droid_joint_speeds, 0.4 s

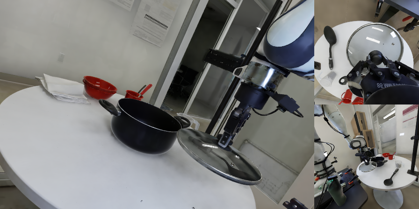R joints -5 7 -4 -156 2 163 -30, 393 -67 171, 0 0 -100, -34 94 0, 46. Camera 121 451 321, 73 -64 -24, -53 -75 40

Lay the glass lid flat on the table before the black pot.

[-0.14, 0.77, 0.17, 0.21, 0.14, 0.57, -0.11, 0.94]
